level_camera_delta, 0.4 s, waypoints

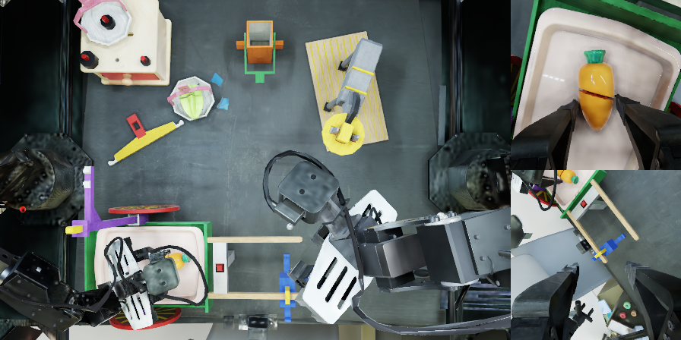R 62 495 -100, -42 89 -19, 60 43 68, 46. L -188 738 -167, 38 92 8, 35 -6 -93, 37. Camera 852, -1 100 3, 100 1 0

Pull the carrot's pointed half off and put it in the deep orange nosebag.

R499500500500499500501 L500501499501499500479
